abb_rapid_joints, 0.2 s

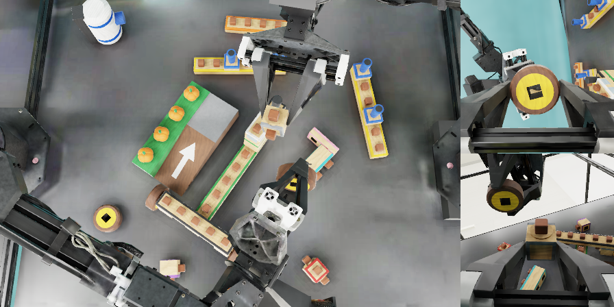R joints -34 20 9 71 100 -113, 33 -62 234, -95 25 -20, 28 95 -16, 31. L joints -29 33 -17 78 83 -16, -70 -83 255, 83 -51 -23, -20 12 -97, 51. Camera -167 -22 774, 25 5 -97, 3 -100 -4
T_ROB_R: MoveAbsJ [-33.9,19.6,9.3,70.9,100.4,-113.4], vmax, fine, tool0;
T_ROB_R: g_MoveTo 30.6;
T_ROB_L: MoveAbsJ [-29.2,33.1,-16.9,77.8,83.0,-15.8], vmax, fine, tool0;
T_ROB_L: g_MoveTo 50.8;

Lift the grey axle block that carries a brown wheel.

T_ROB_R: MoveAbsJ [-32.5,18.9,8.7,72.0,96.5,-109.7], vmax, fine, tool0;
T_ROB_R: g_MoveTo 0.0;
T_ROB_L: MoveAbsJ [-23.9,26.8,-23.3,63.8,82.2,-26.0], vmax, fine, tool0;
T_ROB_L: g_MoveTo 10.0;
